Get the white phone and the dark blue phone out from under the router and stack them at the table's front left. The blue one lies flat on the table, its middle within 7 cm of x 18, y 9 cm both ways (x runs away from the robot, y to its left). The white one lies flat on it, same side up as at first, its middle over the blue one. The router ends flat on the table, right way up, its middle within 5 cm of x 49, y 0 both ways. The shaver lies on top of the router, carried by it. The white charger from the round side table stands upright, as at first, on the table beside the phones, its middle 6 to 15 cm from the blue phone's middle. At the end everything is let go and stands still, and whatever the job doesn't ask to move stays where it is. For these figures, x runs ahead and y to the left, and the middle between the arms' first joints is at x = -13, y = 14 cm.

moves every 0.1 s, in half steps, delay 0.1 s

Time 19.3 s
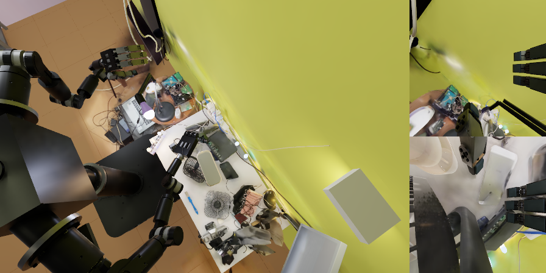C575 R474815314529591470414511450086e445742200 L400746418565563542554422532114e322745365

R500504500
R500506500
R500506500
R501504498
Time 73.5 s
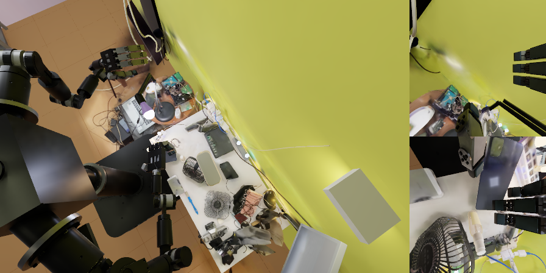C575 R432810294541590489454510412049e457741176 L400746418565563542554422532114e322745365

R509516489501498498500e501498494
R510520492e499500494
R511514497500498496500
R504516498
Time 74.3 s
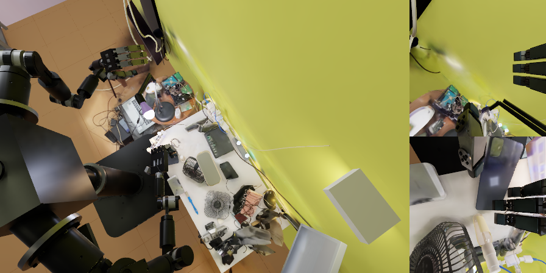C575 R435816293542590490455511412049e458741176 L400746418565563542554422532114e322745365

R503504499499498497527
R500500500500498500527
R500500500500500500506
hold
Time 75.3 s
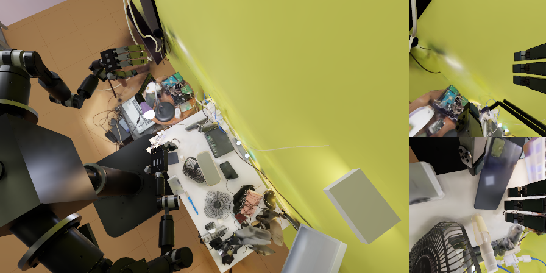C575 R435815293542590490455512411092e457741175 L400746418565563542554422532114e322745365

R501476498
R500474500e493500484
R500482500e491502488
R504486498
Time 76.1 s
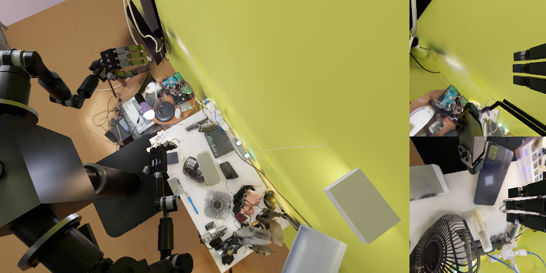C575 R435809292542590490456511411090e456741171 L400746418565563542554422532114e322745365

hold
R495500490501506498500
R492498479503514499500
R486500473502516501500
R486500473502516501500
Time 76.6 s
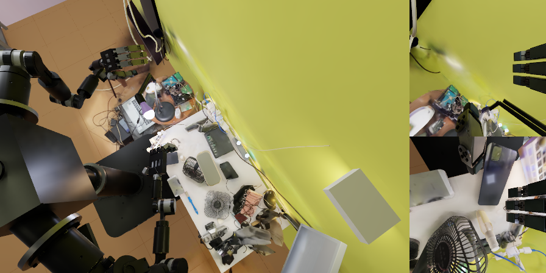C575 R434809288543590487448512415090e447742166 L400746418565563542554422532114e322745365

R486500473502514501500
R486500473502514501500
R489500472502516501500
R489500472502518501500
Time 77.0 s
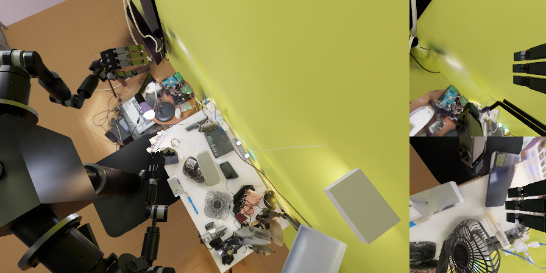C575 R432808283541590484439514422090e433742160 L400746418565563542554422532114e322745365

R489500472502518501500
R491500480500512500500
R494498480500512500496
R495498474502516501500
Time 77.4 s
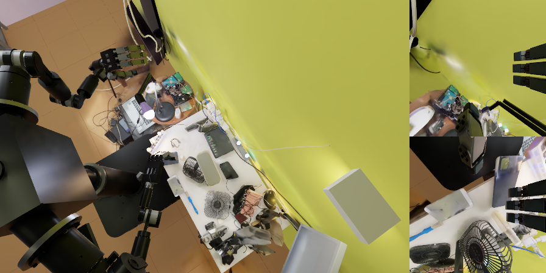C575 R431808278540590481432514428088e422740156 L400746418565563542554422532114e322745365

R493500472502520501500
R495502478502516501500
R499500478501516503500
R504500474502520501500
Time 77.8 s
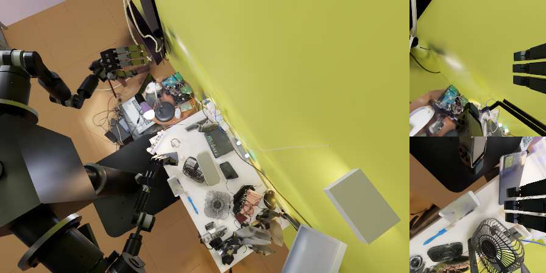C575 R431808272536590476423515439086e409737155 L400746418565563542554422532114e322745365

R504502474502522501500
R502500482502516501500
R504500482502516501500
R512502477501520503500
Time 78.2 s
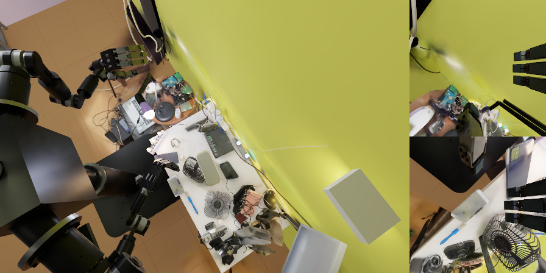C575 R432808268533590473415516450086e400733155 L400746418565563542554422532114e322745365

R512502477501522503500
R508500484502516501500
R509500485502516501496e487496506
R517502480501520503500
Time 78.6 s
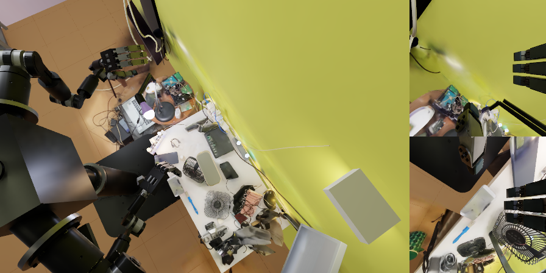C575 R435809263528591469408515463081e394731157 L400746418565563542554422532114e322745365

R517504480502522504500
R511504486502516501500
R513504487501514503500
R516502486501516503500
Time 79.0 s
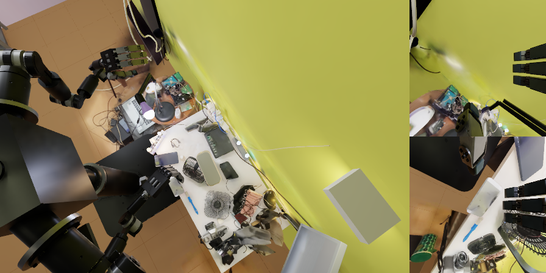C575 R437809260522592467404514474081e391730159 L400746418565563542554422532114e322745365

R515502488502516501500
R515502488502514501500
R514502490501512503500
R507502493499508502500
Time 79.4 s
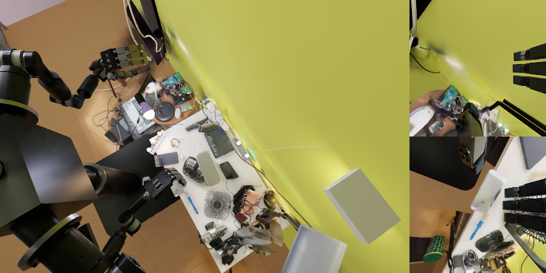C575 R441810257517592466402512486081e389729162 L400746418565563542554422532114e322745365

R506502494500508500500
R509502494502510501500
R510502495502508501500
R510502495500508500500
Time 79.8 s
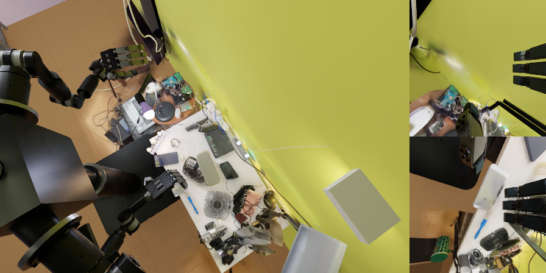C575 R442811256514593465401512491081e387729164 L400746418565563542554422532114e322745365

R509502494500508500500
R507500497502506501500
R507500497502506501500
R505502496
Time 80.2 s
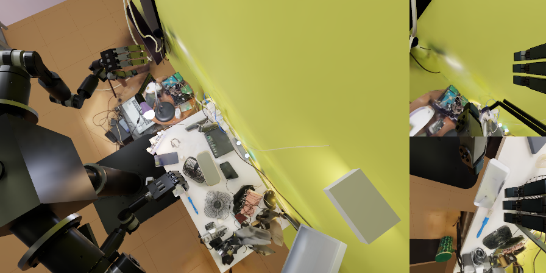C575 R444811255512593464401511497081e386729166 L400746418565563542554422532114e322745365

R505502496500504500500
R507500497500506500500
R506500499
R504502498499504502500
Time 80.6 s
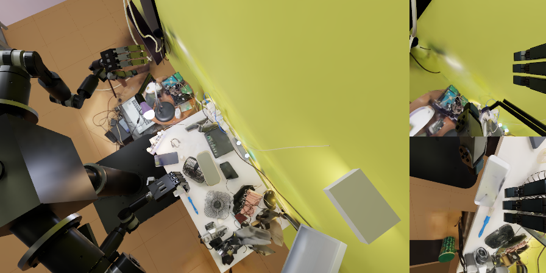C575 R445811254510593464401511500081e386729167 L400746418565563542554422532114e322745365

R505500496
Re508506495
R501500498502502501500e509506496
R504502498502504501500
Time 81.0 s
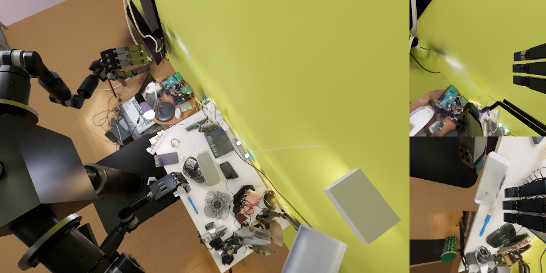C575 R446811253509593464401510502081e386729167 L400746418565563542554422532114e322745365

R504502498
R504500498500504500500
R504500498
R504502498500504500500
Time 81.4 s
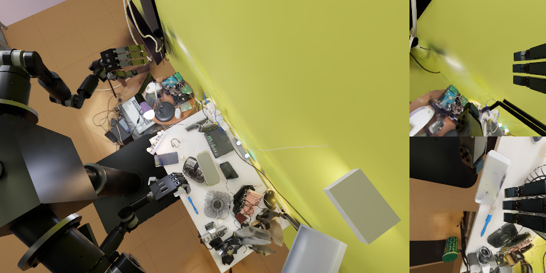C575 R446812253508593464401510504081e386729168 L400746418565563542554422532114e322745365

R505502496
hold
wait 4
R501508498
R502516497
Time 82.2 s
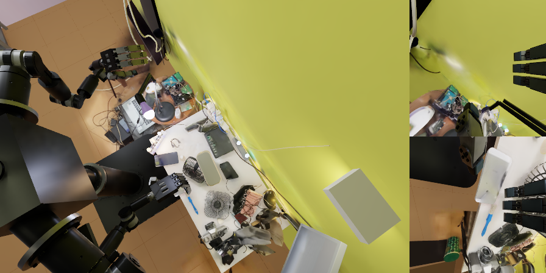C575 R447812252507593464401510505081e387729169 L400746418565563542554422532114e322745365

R502518497
R502516497
R501510498
R500506500
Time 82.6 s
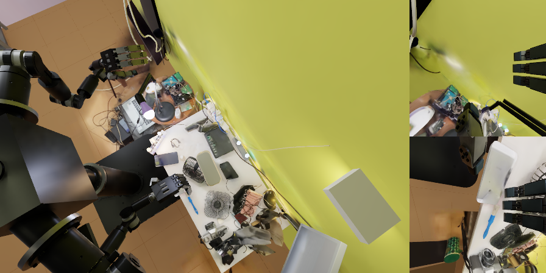C575 R448815252507593464401510506081e388730169 L400746418565563542554422532114e322745365

R500504500
R500504500
R500506500
R500504500
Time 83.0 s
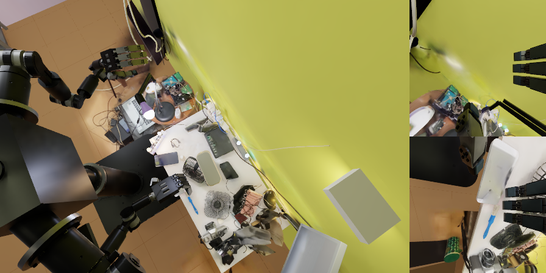C575 R448816251508593464401511506081e389731170 L400746418565563542554422532114e322745365

hold
hold
R500502500502500501466
R500502500502500501466
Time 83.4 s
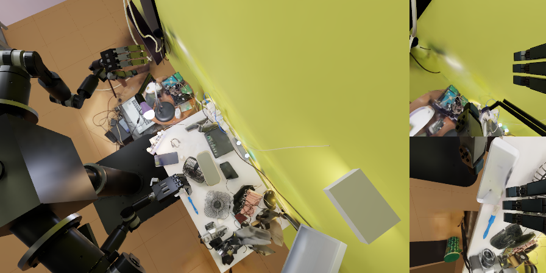C575 R448816252508593464401510506047e389731170 L400746418565563542554422532114e322745365

hold
hold
hold
hold
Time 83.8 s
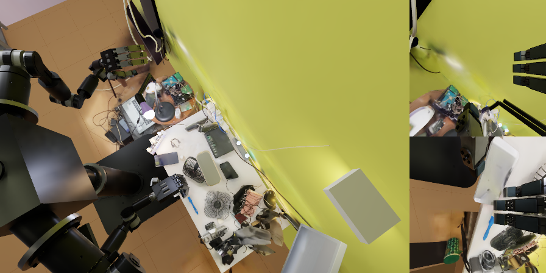C575 R448817252507593464401510506047e389731170 L400746418565563542554422532114e322745365

hold
R500494500
R500490500
R500488500
R500484500
R498478499500500500492
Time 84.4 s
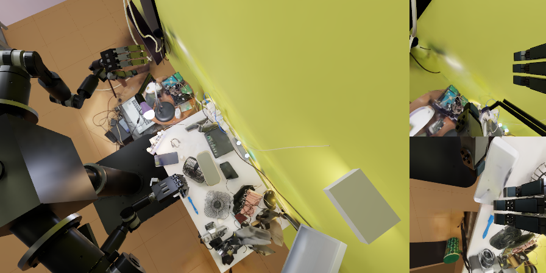C575 R448814252507593465401510506047e388730168 L400746418565563542554422532114e322745365

R497474501500500500492e497496486
R500482500e502500489
R500494500
hold
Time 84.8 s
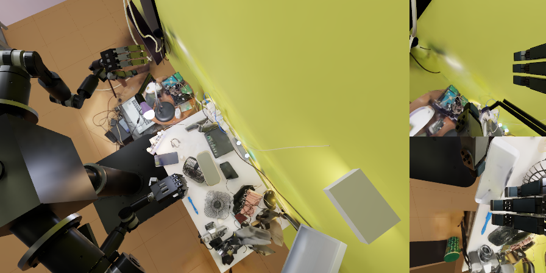C575 R448810252507593465401510506038e387729166 L400746418565563542554422532114e322745365

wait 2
R492498509500494500500
R484496518500486500500
R483496520500484500500
R483496520500484500500
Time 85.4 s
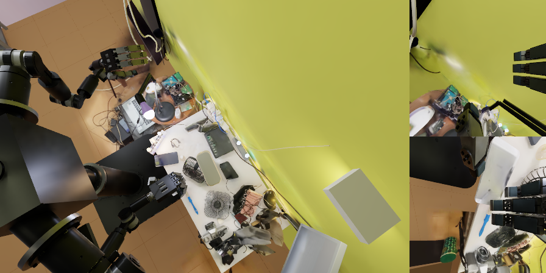C575 R446810254509593465400510500038e388730165 L400746418565563542554422532114e322745365

R485498517500486500500
R485498517500486500500
R484496518500484500500
R483496520500484500500
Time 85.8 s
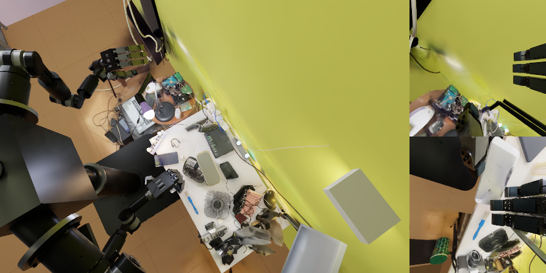C575 R442809258513593466401510489038e390730162 L400746418565563542554422532114e322745365

R483496520498484499500
R488496516500486500500
R488498516500486500500e522510488
R486498519500484500500
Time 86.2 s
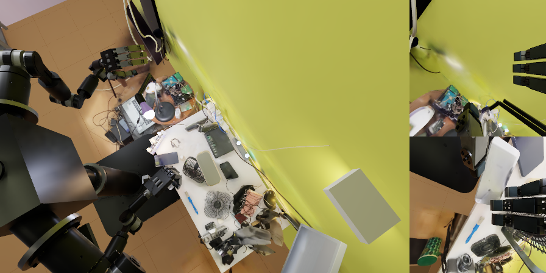C575 R438809262517593467403509476038e394732159 L400746418565563542554422532114e322745365

R484496523500482500500
R485496521501482498500
R488498516500488500500
R491500515500488500500
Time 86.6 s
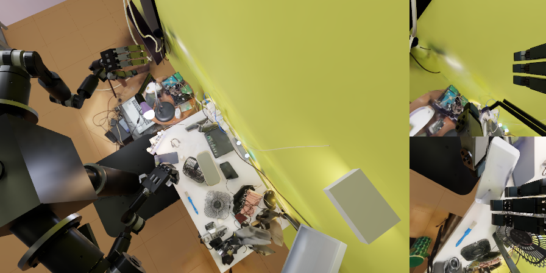C575 R435808266521593470407509465038e399734157 L400746418565563542554422532114e322745365

R488498523500482500500
R488498523498480499500
R489498521500482500500
R491500523500482500500
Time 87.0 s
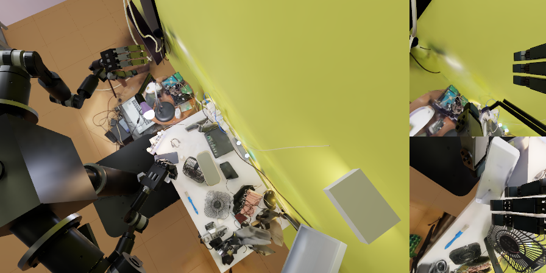C575 R433808271524593472412509454038e404736157 L400746418565563542554422532114e322745365

R491498525501480498500
R491498525501480498500
R495500520498484499500
R498500522500484500500
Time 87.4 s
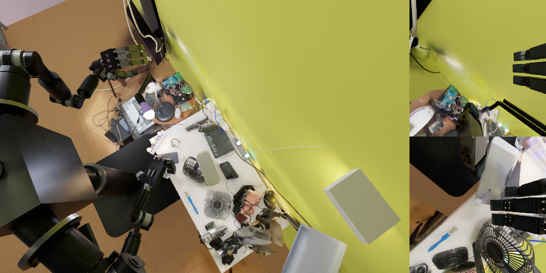C575 R430808276529593476420510441038e414739157 L400746418565563542554422532114e322745365

R498500527500480500500
R499502528499478497500
R501500522501484498500
R504500521500484500500
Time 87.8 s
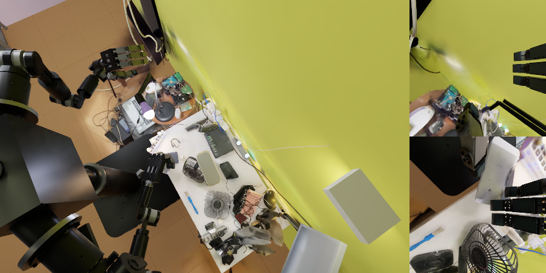C575 R429808281532593480428510431038e424741159 L400746418565563542554422532114e322745365

R505502526500480500500
R508502529499478497500
R508502521499484497500
R512502519501484498500
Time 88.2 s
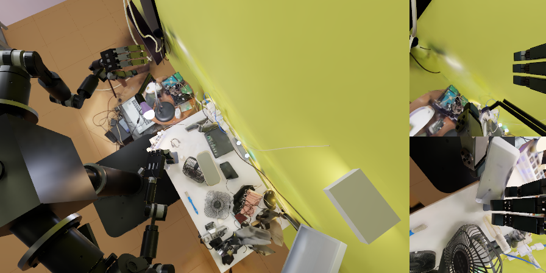C575 R430808287534593485439510421038e440742164 L400746418565563542554422532114e322745365

R511504523500480500500
R518506525499478497500
R513502520501484498500
R518506513501486498500
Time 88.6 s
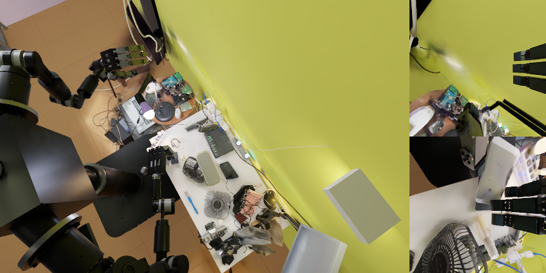C575 R432809291536593490451510413038e455741171 L400746418565563542554422532114e322745365

R524508515500484500500
R527508517499484497500
R519502512501490498500
R517502506502492497500
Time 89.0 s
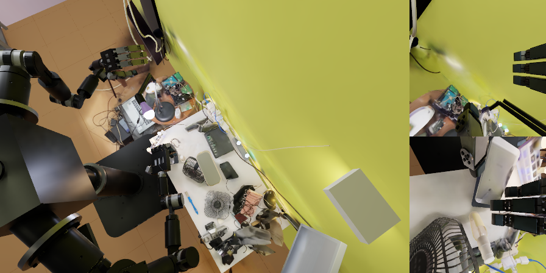C575 R436811294536593493460509409038e466738176 L400746418565563542554422532114e322745365

R514506504501492498500
R511512505500496496500
R503516502
R500516500
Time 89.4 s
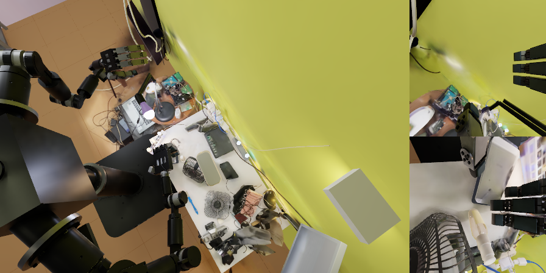C575 R438813294537593494463509408038e467737178 L400746418565563542554422532114e322745365

R500510500
R497504501
R498502499500498500526e485506493
R500500500500498500526e488504493
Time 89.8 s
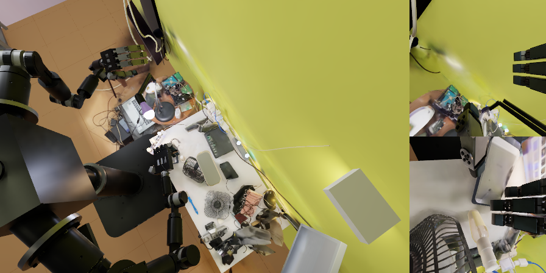C575 R437814295536593495463509408055e466738178 L400746418565563542554422532114e322745365

R504502500499500497507
hold
hold
hold
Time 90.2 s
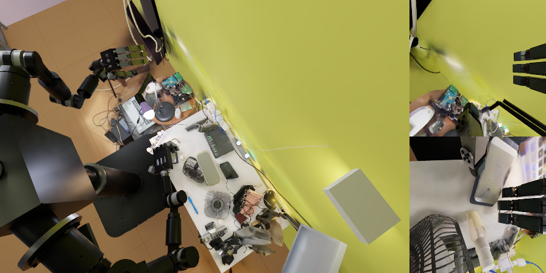C575 R437814295537593496463510407062e465738178 L400746418565563542554422532114e322745365

hold
R502498497500500500517
R501498494500500500517
R500488496500500500509
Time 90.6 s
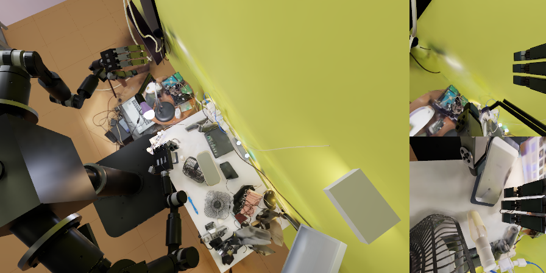C575 R437814295537593495463510407077e465738177 L400746418565563542554422532114e322745365

R501476498500500500505
R502472501
R502482501
R502486501500500500518e496500491
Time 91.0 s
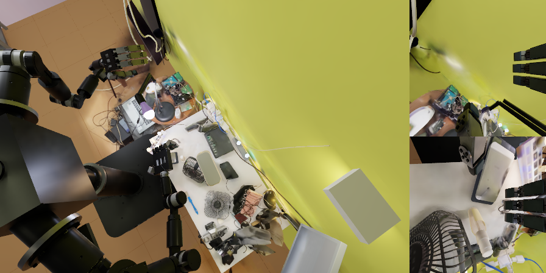C575 R437809294537593496464510407084e467737175 L400746418565563542554422532114e322745365

R500480500500500500518e499500490
R504488500
hold
hold
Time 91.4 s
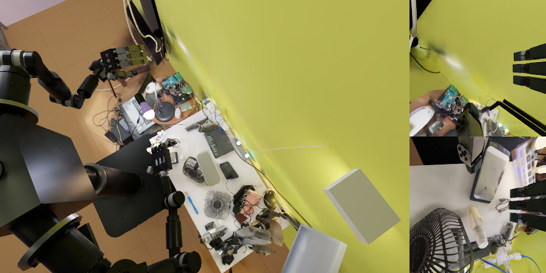C575 R437807294537593496464510407101e467737175 L400746418565563542554422532114e322745365

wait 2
R509496512503504499500e492504505
R529486544507512497500e478510520
R550476575508524498500e462518538
R564476587508532498500e448520550
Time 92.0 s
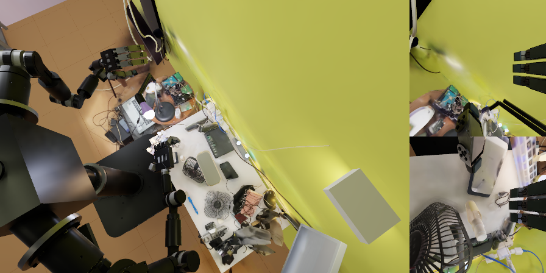C575 R445804303539592496455515412101e462739179 L400746418565563542554422532114e322745365

R566480583503536502500e439520557
R560490567500536504500e434516558
R549502547499532506500e439510549
R525512527496524510500e450506540
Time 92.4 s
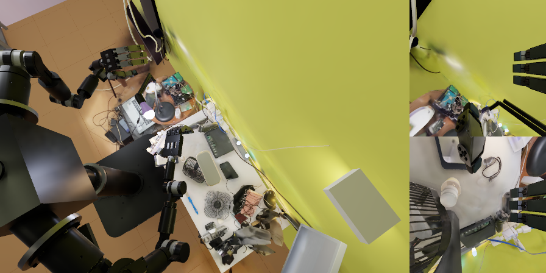C575 R459802317536592486434515427101e450742189 L400746418565563542554422532114e322745365

R508510514495516509500e471502524
R502504504498506503500e489500510
R496500502
hold
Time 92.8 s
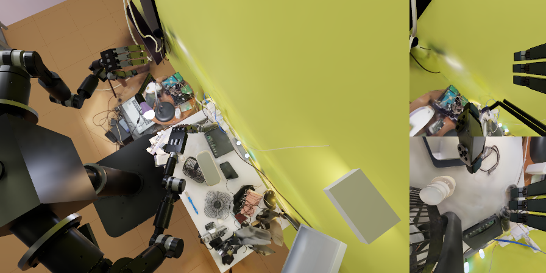C575 R460804318531593482428511431101e445743193 L400746418565563542554422532114e322745365

hold
hold
R509494508502504501500e493500507
R539478529505516503500e485498528
R572462547506528509500e476492551
